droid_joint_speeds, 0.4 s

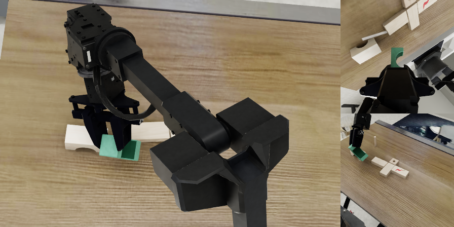R joints 29 31 -3 5 102 55, 245 156 92, -61 -24 -76, -29 -82 49, 28. Camera 0 185 710, 41 -16 -90, -4 -99 15

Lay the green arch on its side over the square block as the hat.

[-0.04, -0.02, -0.01, -0.77, -0.27, 1.24, 0.69]
